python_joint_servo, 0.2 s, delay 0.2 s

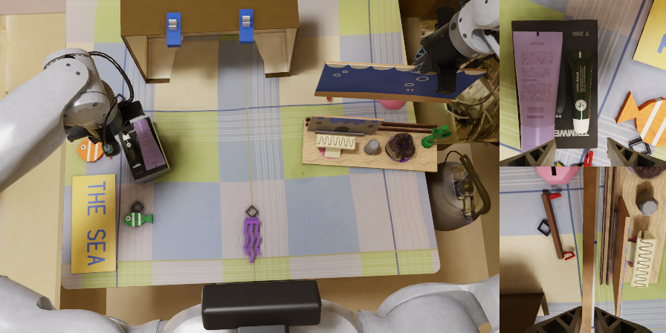R joints 43 -32 -55 -90 -137 -18 -67, 437 -295 290, 6 24 -97, -99 11 -4, 5. L joints 8 -27 8 -103 15 -29 -74, 383 261 160, 0 0 -100, -33 94 -1, 26. Camera 91 11 1116, 22 -1 -98, -5 -100 0
right.servo_j([0.752, -0.564, -0.959, -1.564, -2.384, -0.316, -1.161])
right.gripper.move(0.005)
left.servo_j([0.136, -0.468, 0.139, -1.797, 0.257, -0.512, -1.289])
left.gripper.move(0.026)

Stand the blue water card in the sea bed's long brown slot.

right.servo_j([0.598, -0.540, -0.984, -1.612, -2.393, -0.295, -1.006])
right.gripper.move(0.000)
